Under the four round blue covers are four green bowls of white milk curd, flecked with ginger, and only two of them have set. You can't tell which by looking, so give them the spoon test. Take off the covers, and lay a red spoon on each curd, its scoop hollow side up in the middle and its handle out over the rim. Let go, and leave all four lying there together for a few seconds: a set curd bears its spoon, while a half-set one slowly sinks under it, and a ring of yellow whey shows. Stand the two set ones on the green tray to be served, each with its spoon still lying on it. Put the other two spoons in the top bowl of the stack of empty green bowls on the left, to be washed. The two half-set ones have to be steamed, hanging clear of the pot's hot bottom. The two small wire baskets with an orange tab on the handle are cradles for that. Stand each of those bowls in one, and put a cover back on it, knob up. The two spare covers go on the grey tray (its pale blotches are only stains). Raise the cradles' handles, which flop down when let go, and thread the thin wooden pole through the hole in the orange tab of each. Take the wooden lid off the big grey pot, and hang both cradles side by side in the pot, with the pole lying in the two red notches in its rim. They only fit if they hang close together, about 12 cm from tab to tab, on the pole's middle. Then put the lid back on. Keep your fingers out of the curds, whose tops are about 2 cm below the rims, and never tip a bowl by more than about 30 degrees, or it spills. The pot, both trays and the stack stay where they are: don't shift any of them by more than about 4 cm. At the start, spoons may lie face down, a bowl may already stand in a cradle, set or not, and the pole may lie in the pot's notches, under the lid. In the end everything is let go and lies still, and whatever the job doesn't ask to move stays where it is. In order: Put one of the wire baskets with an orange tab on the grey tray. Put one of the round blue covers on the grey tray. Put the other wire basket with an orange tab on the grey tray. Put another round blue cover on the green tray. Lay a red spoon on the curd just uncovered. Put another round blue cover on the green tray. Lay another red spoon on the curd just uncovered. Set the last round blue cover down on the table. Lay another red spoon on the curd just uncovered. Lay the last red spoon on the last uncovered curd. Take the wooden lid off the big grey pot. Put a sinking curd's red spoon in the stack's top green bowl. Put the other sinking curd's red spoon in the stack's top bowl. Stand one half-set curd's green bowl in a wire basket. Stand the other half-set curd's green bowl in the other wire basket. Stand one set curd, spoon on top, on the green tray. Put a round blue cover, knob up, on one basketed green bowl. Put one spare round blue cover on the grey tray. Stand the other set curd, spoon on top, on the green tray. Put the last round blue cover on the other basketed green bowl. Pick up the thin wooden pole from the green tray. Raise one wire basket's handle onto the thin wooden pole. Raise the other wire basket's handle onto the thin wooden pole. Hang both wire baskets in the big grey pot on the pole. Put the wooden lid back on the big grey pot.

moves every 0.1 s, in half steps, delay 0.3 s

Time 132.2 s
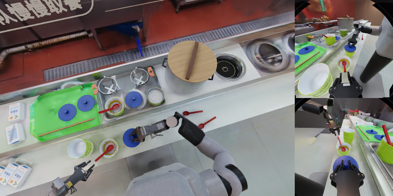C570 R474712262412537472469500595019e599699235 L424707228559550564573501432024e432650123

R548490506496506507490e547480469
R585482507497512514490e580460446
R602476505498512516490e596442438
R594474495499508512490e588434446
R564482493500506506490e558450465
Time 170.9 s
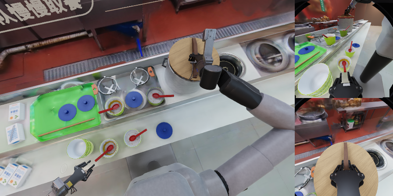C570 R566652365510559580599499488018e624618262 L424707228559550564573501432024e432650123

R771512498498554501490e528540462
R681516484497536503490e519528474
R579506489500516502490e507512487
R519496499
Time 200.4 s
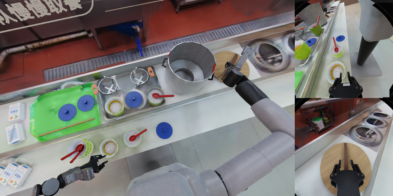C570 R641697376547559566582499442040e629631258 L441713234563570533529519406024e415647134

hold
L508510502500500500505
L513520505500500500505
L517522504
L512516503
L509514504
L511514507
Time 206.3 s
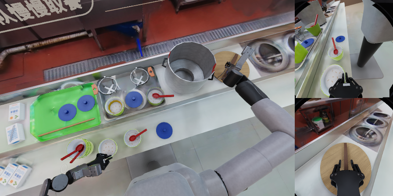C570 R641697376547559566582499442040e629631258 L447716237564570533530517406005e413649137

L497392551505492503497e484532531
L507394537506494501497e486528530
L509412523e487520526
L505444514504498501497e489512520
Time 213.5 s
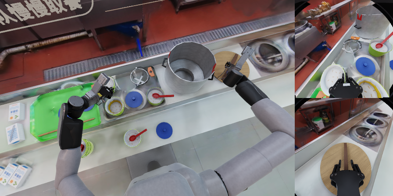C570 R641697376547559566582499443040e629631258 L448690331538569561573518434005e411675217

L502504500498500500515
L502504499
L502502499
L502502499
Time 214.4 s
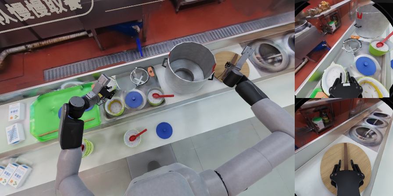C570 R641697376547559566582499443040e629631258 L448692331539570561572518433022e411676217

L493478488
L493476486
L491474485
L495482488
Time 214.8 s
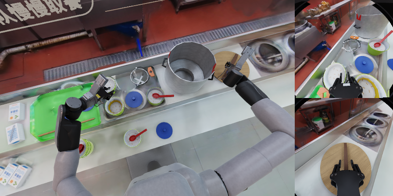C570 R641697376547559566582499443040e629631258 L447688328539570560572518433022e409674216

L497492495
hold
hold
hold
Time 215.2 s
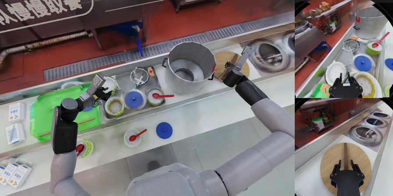C570 R641697376547559566582499443040e629631258 L445684326539570561572518433022e407673214

L503502495e497496497
L503504486495504497500e487486493
L500510475487506493500e476470488
L490510467483506487500e466456481
L479508462481502485500e462446472
L469504459480498482500e461444467
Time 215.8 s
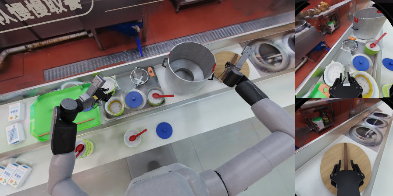C570 R641697376547559566582499443040e629631258 L447685324542570557571514431022e405670213

L463500458480494482500e466446464
L459496465484492483500e471452466
L466494473487492486500e481462470
L475496483492494492500e488478481
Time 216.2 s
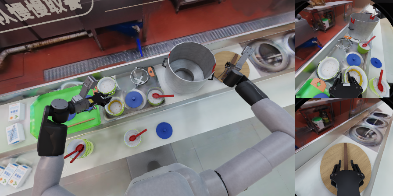C570 R641697376547559566582499443040e629631258 L445685315553571546570494429022e399661208

L487500495e496492493
L496502499
hold
hold
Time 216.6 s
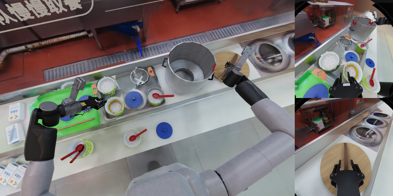C570 R641697376547559566582499443040e629631258 L440684311558569543572482433022e395654203

hold
L505512503500500500506
L510520509500500500506
L516526510
L511520507
L509520506
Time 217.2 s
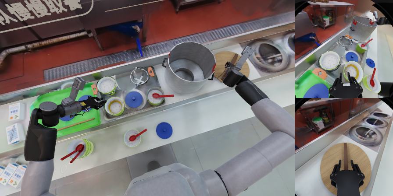C570 R641697376547559566582499443040e629631258 L440685311557569544572482433026e395655203

L508520508
L511522507
L509520506
L505514503e498494501
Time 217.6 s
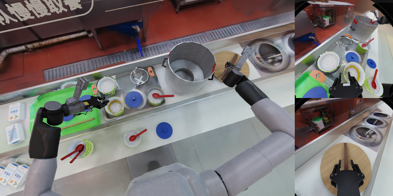C570 R641697376547559566582499443040e629631258 L442688313558569544572482433028e396656205

L505514503e498492501
L501512504
L503512505
L507510506
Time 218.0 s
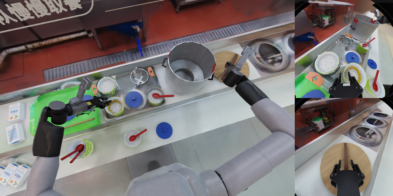C570 R641697376547559566582499443040e629631258 L444691314558569543572482433028e396657206

L505510503500500500473
L502506500500500500473
L500504500498500500484
L500504500
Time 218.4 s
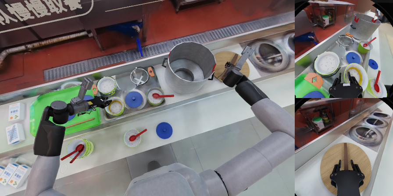C570 R641697376547559566582499443040e629631258 L444693315558569543572482433023e396657206

L500504500
L500504500
L500494500
L500482500
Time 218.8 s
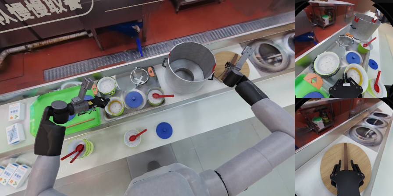C570 R641697376547559566582499443040e629631258 L444693315558569543572482433002e397657207

L502474500
L501470502
L504478501
L502486500
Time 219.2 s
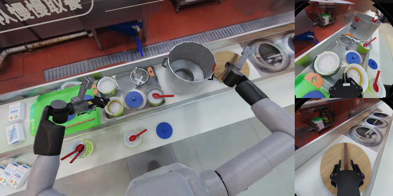C570 R641697376547559566582499443040e629631258 L444692314557570543572481434002e396656207

L502492500
L502492500
L502494500
L502494500
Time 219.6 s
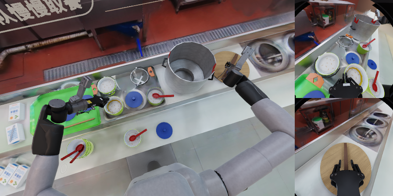C570 R641697376547559566582499443040e629631258 L444689315558570543572481433002e396655207

L502494500
L502494500
L502494500
L502496500
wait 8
L507492514500498498499e503498511
L528474551501494494499e512490544
L553454592501490494499e526472583
L571438613500490498499e539452609
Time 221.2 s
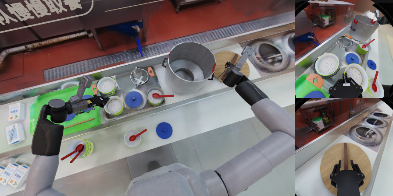C570 R641697376547559566582499443040e629631258 L445688315558569543572481433002e397655209

L573430609499490504499e547436609
L562434590500492508499e547432590
L539454557502494509499e533450556
L513480524e515476522
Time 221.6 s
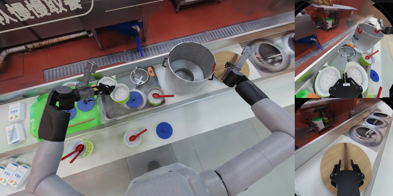C570 R641697376547559566582499443040e629631258 L455679332557567547576479439002e402649223

L499498506
L498504501
hold
hold
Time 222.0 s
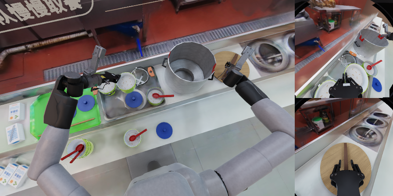C570 R641697376547559566582499443040e629631258 L462671342553569550579482441002e407641233

hold
L511502513498498500499e509496513
L535502542499494498499e530486536
L562500573500486498499e557476560
L575500587500482500499e574470568
L569498577499482504499e575468562
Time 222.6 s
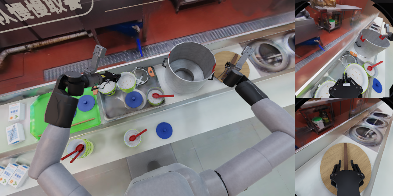C570 R641697376547559566582499443040e629631258 L463672344552569550580481443002e409640236

L543496552501488504499e554476540
L517496523501494502499e525488517
L498500508
L497500503
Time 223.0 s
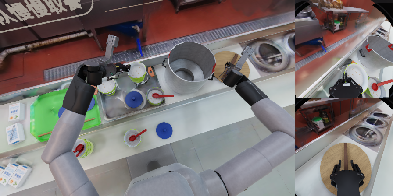C570 R641697376547559566582499443040e629631258 L476672359546569556586481453002e421636246

hold
hold
hold
hold
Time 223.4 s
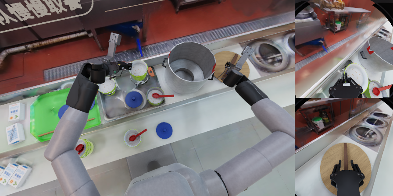C570 R641697376547559566582499443040e629631258 L477672361544569557587481455002e423634248

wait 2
L500512500
L500524500
L500532498
L499534498
L499532498
L499536498
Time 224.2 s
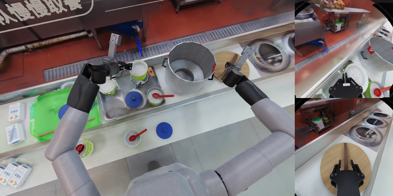C570 R641697376547559566582499443040e629631258 L477674362544569557587482455002e424635248

L500536498e499502498
L499536496e498502500
L497528497
L496526499
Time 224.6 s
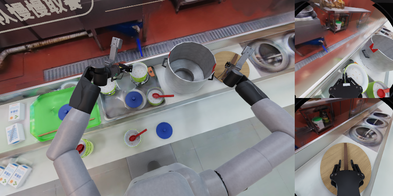C570 R641697376547559566582499443040e629631258 L478680362545569557587481455002e423637248

L500534498
L499536498
L500536498
L500526498
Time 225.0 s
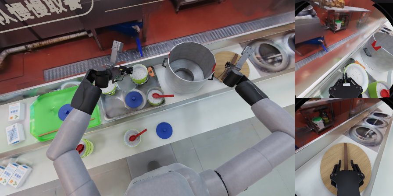C570 R641697376547559566582499443040e629631258 L477685362544569557587482454002e423638248

L501524496
L500522498
L500518498498500500521
L500510498498500500521
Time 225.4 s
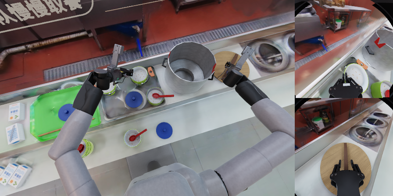C570 R641697376547559566582499443040e629631258 L477690362544569557587482455002e423641248

L500506498500500500516
L500506498
L499506496
L497508497
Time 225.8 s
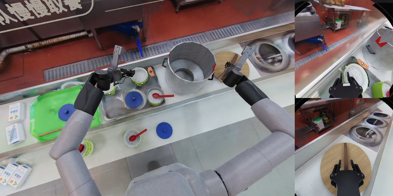C570 R641697376547559566582499443040e629631258 L477692362545569557587481455020e423641248

L497508497
L494498492
L489488487
L485478484
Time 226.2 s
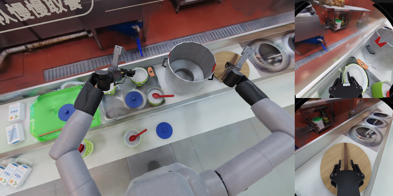C570 R641697376547559566582499443040e629631258 L478691362545569557587482454022e423641247

L488480489
L488482489
L489482485
L487476484
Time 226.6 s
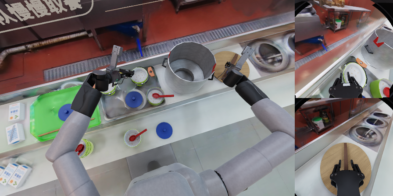C570 R641697376547559566582499443040e629631258 L476689360545569557587481454022e421640246

L490484489
L493494494
L497502497
L499504498
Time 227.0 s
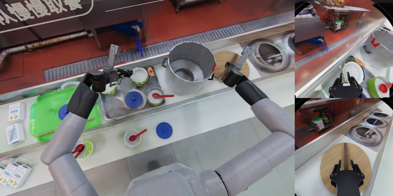C570 R641697376547559566582499443040e629631258 L474684357545569557587481454022e418639244

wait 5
L518492494503508505500e501490502
L568466474511530513500e505468505
L631440440521558524500e511438507
L667442394524580535500e515414506
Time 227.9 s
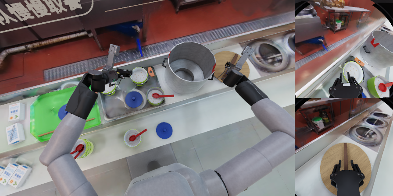C570 R641697376547559566582499443040e629631258 L474684357544569557587482454022e418637244

L658474350519592546500e519400499
L617512321511592552500e521396491
L562540322505580553500e520404485
L517548350498562547500e518422484
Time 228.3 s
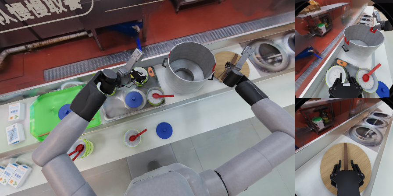C570 R641697376547559566582499443040e629631258 L499676341554572544560504420022e419626244

L495534406498538532500e513450489
L493514463499516514500e507478496
L496504493
hold
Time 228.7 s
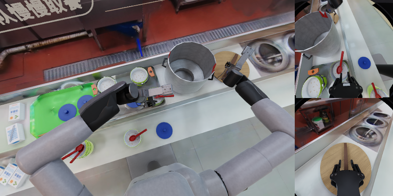C570 R641697376547559566582499443040e629631258 L510682310544587520509518402022e423610242

hold
hold
L503510503502500500507
L507522504502500500507
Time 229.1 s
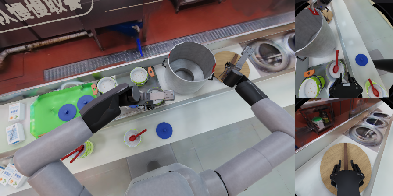C570 R641697376547559566582499443040e629631258 L510683307542589517504517402022e424608242

L510530501500500500505
L509522498
L506520500
L505520503
L505522503
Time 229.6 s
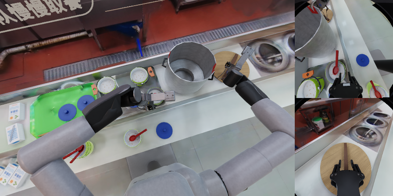C570 R641697376547559566582499443040e629631258 L511687308542589518504518402028e424610243

L507520504
L504514501
L504512501
L504512501
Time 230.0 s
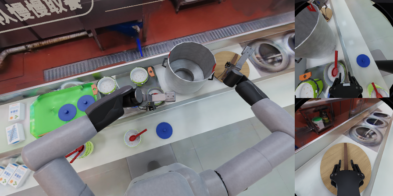C570 R641697376547559566582499443040e629631258 L512690308542589518504518402028e425611244

L506516501
L504514501
L502510500500500500472
L500504502500500500472
